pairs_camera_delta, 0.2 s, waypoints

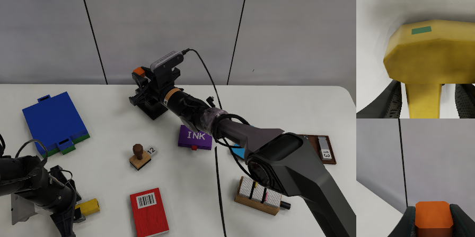R -107 -126 811, -67 -53 51, 74 -55 40, 25. L -236 212 670, 16 52 84, -38 -75 54, 43. Camera 688, 0 -59 -80

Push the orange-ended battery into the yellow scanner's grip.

R: position x=+0 y=+0 z=+0 rotation rx=-0.1 ry=+0.0 rz=-0.1 grip=-25 | L: position x=+2 y=+7 z=+1 rotation rx=-0.6 ry=+0.3 rz=-0.2 grip=-43
